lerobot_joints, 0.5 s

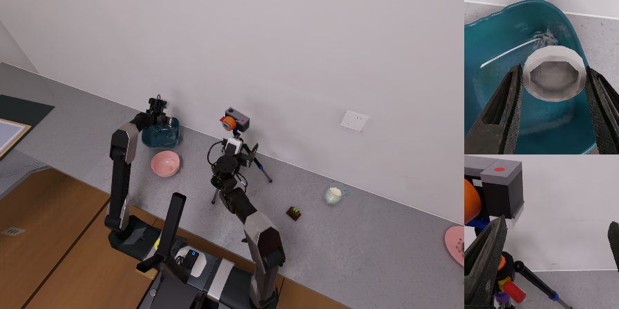R joints 55 97 -86 -23 -60 -11, 367 -95 457, 100 -8 0, -8 -100 2, 71. L joints 8 125 -110 25 4 2, 550 420 174, 67 15 -72, 14 -99 -8, 43. Camera -161 -277 1152, 54 24 -81, 41 -91 0
{"right_j1.pos": 55.0, "right_j2.pos": 96.5, "right_j3.pos": -85.9, "right_j4.pos": -23.0, "right_j5.pos": -60.4, "right_j6.pos": -10.6, "right_grip.pos": 81, "left_j1.pos": 8.4, "left_j2.pos": 125.3, "left_j3.pos": -109.8, "left_j4.pos": 25.3, "left_j5.pos": 4.2, "left_j6.pos": 2.4, "left_grip.pos": 49}

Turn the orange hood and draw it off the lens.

{"right_j1.pos": 62.0, "right_j2.pos": 109.1, "right_j3.pos": -100.3, "right_j4.pos": -23.9, "right_j5.pos": -67.5, "right_j6.pos": -12.7, "right_grip.pos": 79, "left_j1.pos": 15.2, "left_j2.pos": 133.7, "left_j3.pos": -123.6, "left_j4.pos": 35.9, "left_j5.pos": 0.2, "left_j6.pos": 1.7, "left_grip.pos": 0}
